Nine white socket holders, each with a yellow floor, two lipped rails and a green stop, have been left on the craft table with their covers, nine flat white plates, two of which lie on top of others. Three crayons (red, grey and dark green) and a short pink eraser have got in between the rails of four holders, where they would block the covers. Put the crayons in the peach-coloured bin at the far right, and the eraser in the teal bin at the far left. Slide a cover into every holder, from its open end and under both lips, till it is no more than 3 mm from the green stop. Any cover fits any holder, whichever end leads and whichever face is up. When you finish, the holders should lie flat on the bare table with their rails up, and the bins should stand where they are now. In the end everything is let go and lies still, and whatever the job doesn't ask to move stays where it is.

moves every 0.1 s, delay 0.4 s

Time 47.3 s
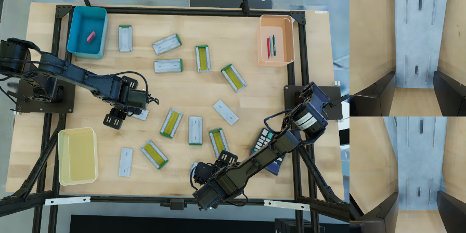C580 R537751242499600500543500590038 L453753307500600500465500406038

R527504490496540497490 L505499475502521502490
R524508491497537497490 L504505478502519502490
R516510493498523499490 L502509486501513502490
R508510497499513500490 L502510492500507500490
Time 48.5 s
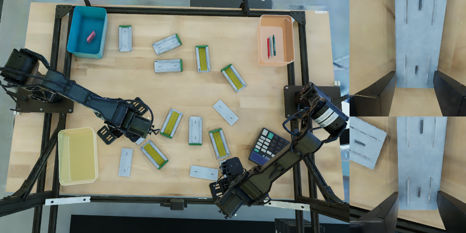C580 R553750236501600495596500529038 L455749291496600504427500432038

R498503510500500500508 L507501492500500500508
R497504512 L508502492
R496505512 L509504491
R496506512 L509505491
R496505515 L511504489
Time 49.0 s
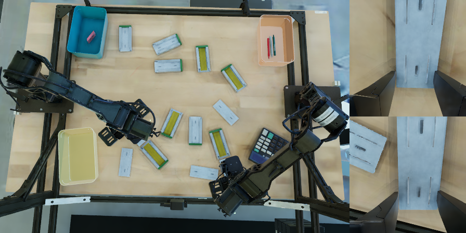C580 R552750238501600495596500529038 L456750290495600505426500432038

R495504517502500500500 L512503488499500499500
R494503519 L514502485
R493502521503500501500 L515502485498500499500
R494502521 L515500484
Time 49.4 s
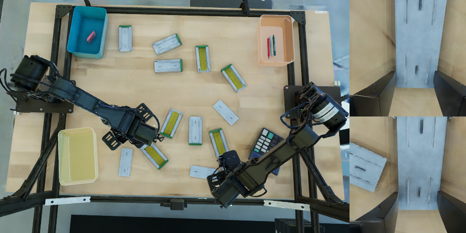C580 R551752243501600494596501529038 L460752286496600505426500432039

R494502520 L513500486499500499500
R496502515 L511500489
R497500510 L508500492
R499500505 L504500497
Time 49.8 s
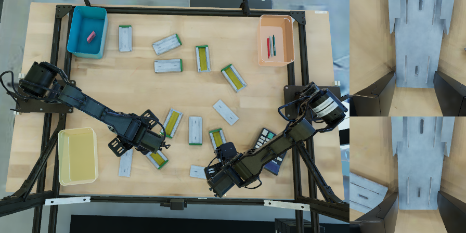C580 R548753250501600497596500529039 L465753281497600503426500432039

R500501502
hold
hold
hold
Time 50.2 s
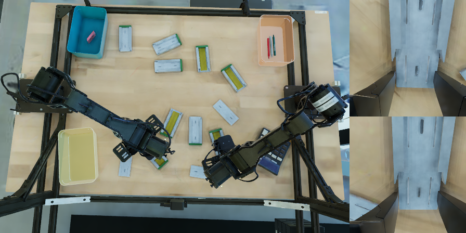C580 R547753256500600498596500529039 L469753277498600502426500432039

R500501500501501500514 L499501499500499500514
R500502499501501500507 L498502499499498500507
R502502494 L496502503
R502500491501500501500 L493501507499500499500
R503500488 L492500509
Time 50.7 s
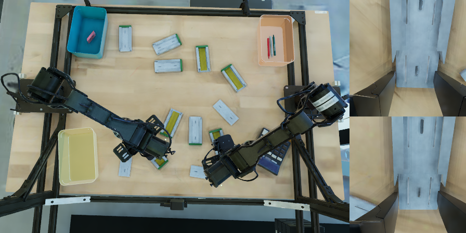C580 R547753256500600498596500529039 L469753277498600502426500432039

R503500488502501501500 L491500509499500498500
R502500492502501500477 L494500506499500498477
R501500496501500500477 L497500503499500499477
R499501502501500500486 L501500499499500500487
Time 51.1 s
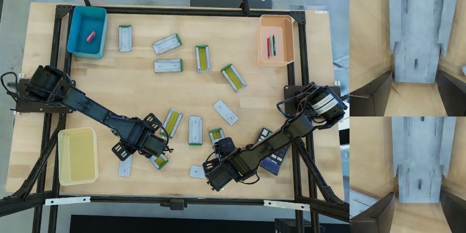C580 R547753253500600498596501529046 L467753278498600502428500431046

R499501505 L503500497
R497500511 L507500492
R495500516 L511499488
R494500517 L513499487
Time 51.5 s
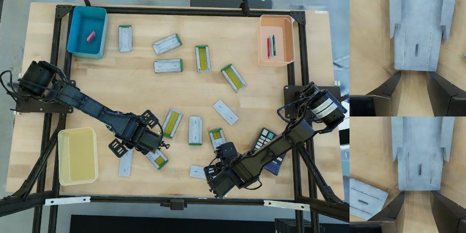C580 R548753250500600500596500528024 L465753280500600500428500431024

R495501516 L512499488
R497501511 L507500492
R498500506 L504500495
R500500503 L501500498
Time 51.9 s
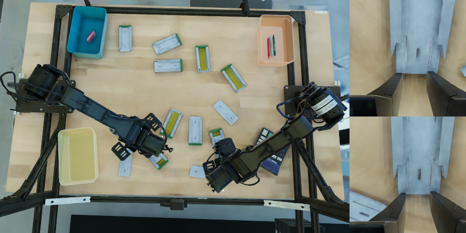C580 R547753255500600501596500528023 L468753277500600500428500431023

hold
hold
hold
hold
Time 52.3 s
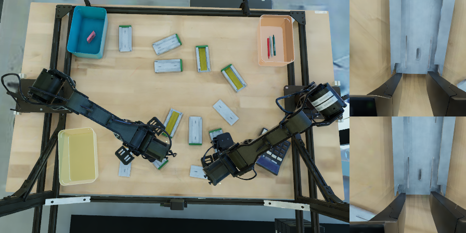C580 R546753259500600501596500528023 L471753274500600500428500431023

R500493500 L500493500
R499485500 L500486500
R497483496500491501500 L497483498500507500500
R495485494501483500500 L493485496500513500500
R491491487501469500530 L486492492500523499529
R489496482501460501530 L481498490501530500529
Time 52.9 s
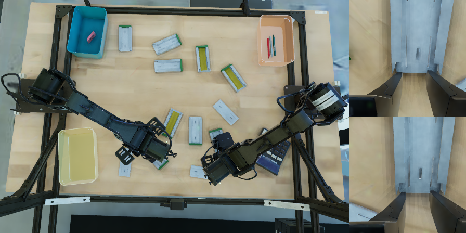C580 R546752258499600500596501528023 L471752274500600500428500431023

R488500480501453501519 L478500488501535500518
R487499480501453501500 L479500488500535500500
R488500482502456500500 L480501489500533500500
R489500483502460500500 L482501490500530499500
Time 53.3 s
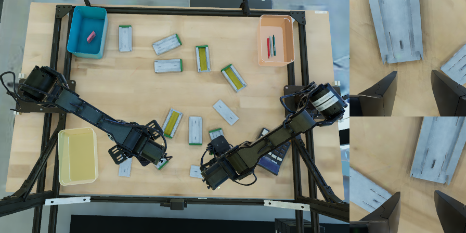C580 R543747255500600501583500556042 L467747272500600500414500448042

R493502488501474500500 L487503493500520499500
R496504494500486500500 L493505497500511500500
R499504498500495500500 L498503499500504500500
hold
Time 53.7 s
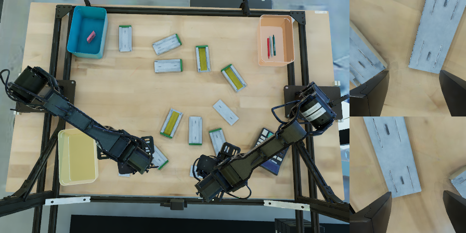C580 R539747248500600501539500592052 L460747268499600500401499488052

hold
hold
hold
R500505500 L500505500
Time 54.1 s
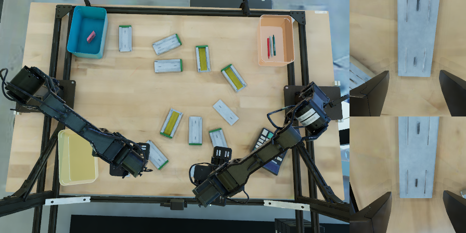C580 R537748245500600501514499599052 L456748266500600500400500508052

R500510499 L500510500
R500513499 L500513499500499501500
R500514500 L500513499
R500509500 L501509500
R500505500 L500505500
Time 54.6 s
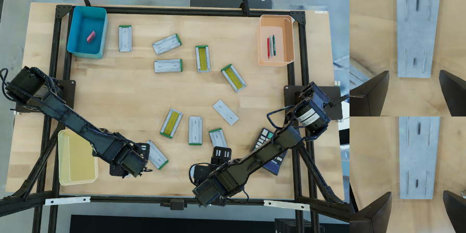C580 R537749245499600501514499599052 L456749266500600500400500509052

R500502500499501501476 L500501500500500500476
R500501500500501500476 L500500500500500500476
R500500500500500500486 L500500500500500500486
R499499499500500500492 L500500500500500500492
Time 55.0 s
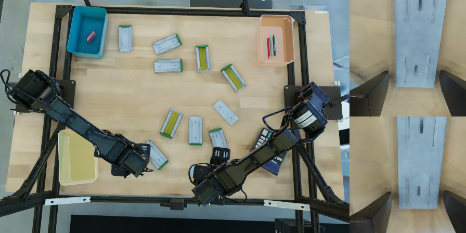C580 R537753245499600501514499599052 L456753266499600500400499508052

R501501501500500500492 L500500500500500500492
R499500499499500501492 L500500500500500500491
hold
hold
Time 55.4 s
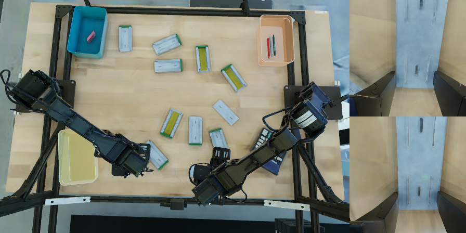C580 R537754245499600501515499599038 L456754266499600500400499508038

hold
hold
hold
R503496504500501499490 L502492502
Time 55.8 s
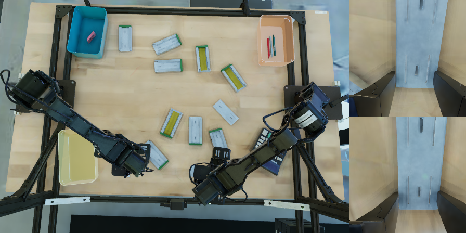C580 R537754245499600500515500599038 L456754266499600500400499508038

R505491508500503499490 L503485504
R516484523500509499490 L517480519500503500490
R524479535500514499490 L528480532501505500490
R530487545500518498490 L541486545502507499490
R533496548500519498490 L545495550502508498490
R535501550499520498490 L549500554502508499490
R534501550499520499490 L548499554502508499490
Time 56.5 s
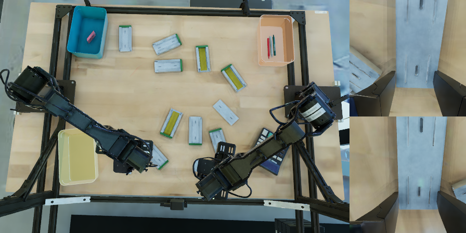C580 R541749251500600500523500597038 L460748271499600500400499510038

R534502550499520498490 L548498553502508499490
R534502550499520498490 L548499554502508499490
R534501550499519499490 L548499554502508499490
R534502550499519499490 L548498554502508499490
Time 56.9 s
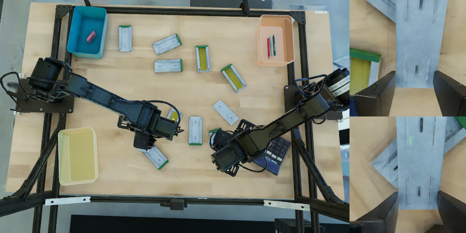C580 R554746270502600500548499588038 L479746290500600502402500520038

R532506546499518499490 L544500550502507499490
R530509543499517499490 L540502545502507500490
R520510528499511499490 L527509530501505500490
R510510515500506500490 L516513517
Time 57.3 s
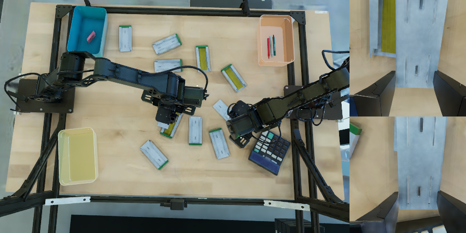C580 R568746290503600498570499571038 L499746312502600504405500531038

R503506504 L505510505
R501502501 L502503501
hold
hold
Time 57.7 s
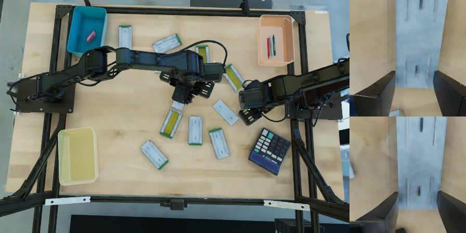C580 R578749304504600496583499556038 L512748327502600506408499538038

hold
hold
hold
hold
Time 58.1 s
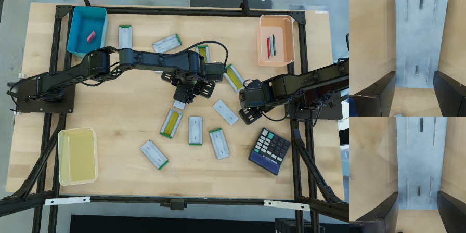C580 R579750305503600496583500555038 L512750328502600506408499539038

hold
R498501504499500499506 L499500497500500500506
R496501506 L497500493
R494502509500500500508 L496502490500501500508
R493502509 L496504489
R493504511 L495505488
R493505510 L495506488
R492505512 L495504487
R490503514501499501500 L494503485499500500500
